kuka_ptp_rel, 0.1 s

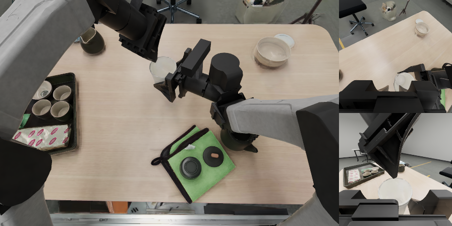R joints 18 110 50 51 -38 -5, 433 -8 102, 56 82 -12, 83 -56 0, 63. L joints -23 124 126 -60 15 13, 451 25 178, 39 -44 -81, -66 -75 9, 30. Camera 105 -14 548, 43 -1 -90, -5 -100 -1

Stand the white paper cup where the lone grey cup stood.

R: GRIP(59.1)
L: PTP_REL {A1 -0.02, A2 0.08, A3 0.23, A4 -0.16, A5 -0.02, A6 -0.03}
